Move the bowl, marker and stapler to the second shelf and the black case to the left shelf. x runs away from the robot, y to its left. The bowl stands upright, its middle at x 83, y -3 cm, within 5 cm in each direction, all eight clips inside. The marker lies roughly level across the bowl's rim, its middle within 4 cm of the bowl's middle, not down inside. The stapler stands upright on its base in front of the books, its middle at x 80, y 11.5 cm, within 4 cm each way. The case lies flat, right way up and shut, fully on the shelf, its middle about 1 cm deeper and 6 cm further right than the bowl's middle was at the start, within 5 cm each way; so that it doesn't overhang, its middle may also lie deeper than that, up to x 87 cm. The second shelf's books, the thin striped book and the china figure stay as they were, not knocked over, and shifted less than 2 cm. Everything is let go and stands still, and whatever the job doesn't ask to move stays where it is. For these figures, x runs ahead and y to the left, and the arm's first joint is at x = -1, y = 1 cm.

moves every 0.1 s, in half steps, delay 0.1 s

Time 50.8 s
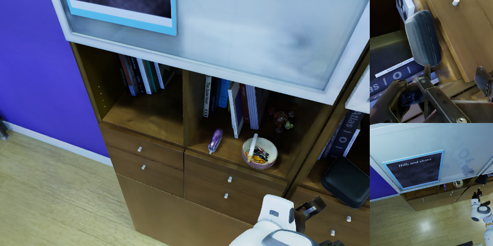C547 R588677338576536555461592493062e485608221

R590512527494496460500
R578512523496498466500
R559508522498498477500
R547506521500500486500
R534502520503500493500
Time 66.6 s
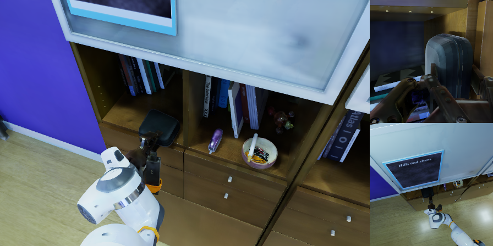C547 R475681403546520586490598482046e469618246

hold
R500502497
R500502497
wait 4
R502500499500500500514
R500500500500500500510
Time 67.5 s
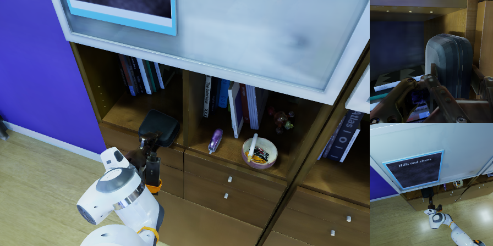C547 R475681403546520586490598482046e469618246

R500500500500500500510
hold
R500506500
R500508500
R501506502
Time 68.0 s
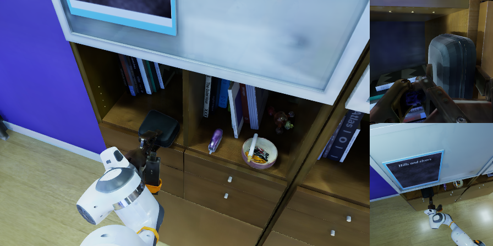C547 R475681403546520586490598482057e469617246

R501504502
R501504502
R501504502
R501504502
R501504502
R501504502
R501504502
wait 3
R495502493499500498500
R490500483498500497500
R476498456496498491500
R462494429495498486500
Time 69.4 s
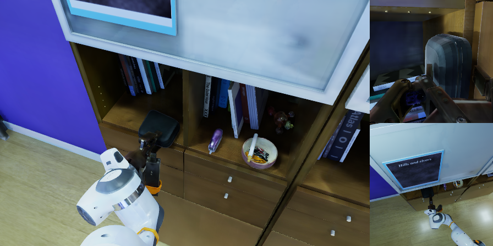C547 R474683402546521586491598481057e468617244

R458488417493496476500
R460482416490494465500
R475482434483490448500
R489484454478488435500
R499486471471486418500
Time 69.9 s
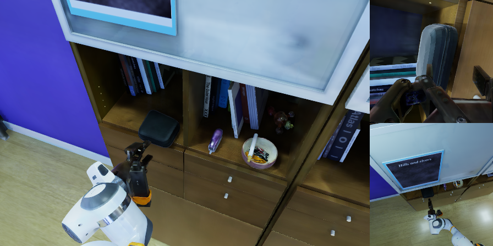C547 R467683392545519587514595472057e466613239

R501490480469484407500
R498490484466482399500
R498492487463480396500
R496490488465480398500
R498490490466480399500
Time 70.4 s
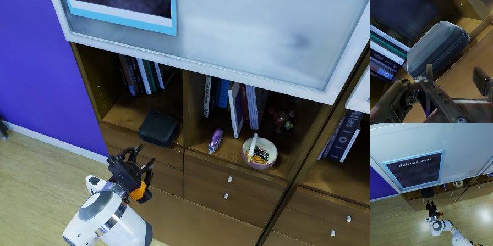C547 R466684390542512590568561460057e466613238

R498490490470484409500
R496490488471486418500
R498488494476488431500
R500486500481490442500
R508486519488492459500
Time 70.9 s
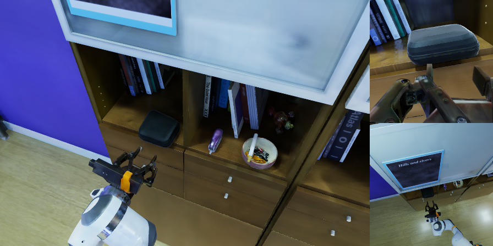C547 R465684390538509592591512461057e465613238

R515490536493494476500
R517492544495496486500
R513496550497498492500
R509498550
R506500550
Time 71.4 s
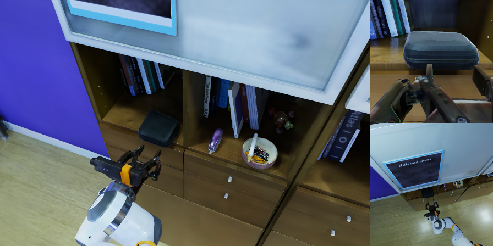C547 R469683394538506592592501462056e466614240

R506500550
R507498549
R510498549
R510498549
R510498549
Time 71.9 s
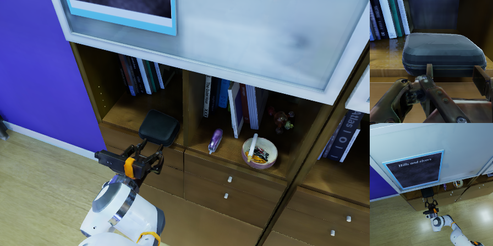C547 R471683400538506592592500462056e466617245

R510500549
R510500549
R510500549
R508498546
R507498541
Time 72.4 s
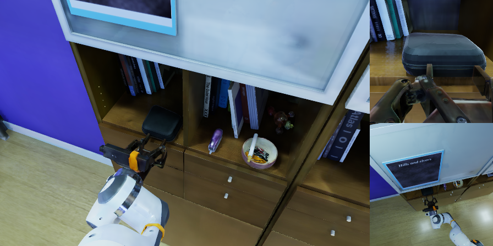C547 R473683406538506592592500462056e466619248

R504498534
R501498526
R498498521
R497498517
R497498517
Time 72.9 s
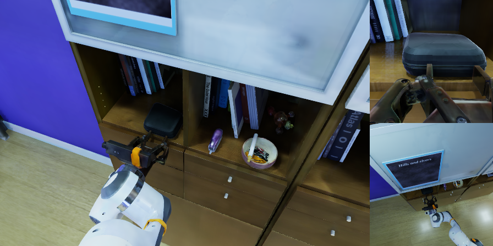C547 R474683408538507592592500462056e466621250

R499498513
R500498510
R499500506
hold
hold
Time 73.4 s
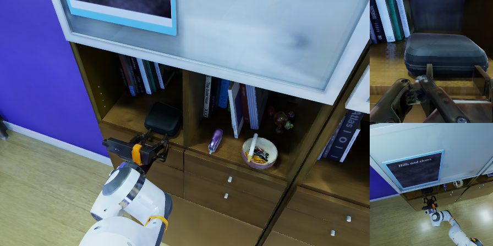C547 R474683410537507593593500463056e466622251

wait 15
R495496486
R491492477
R480482448
R473470421
R469458397
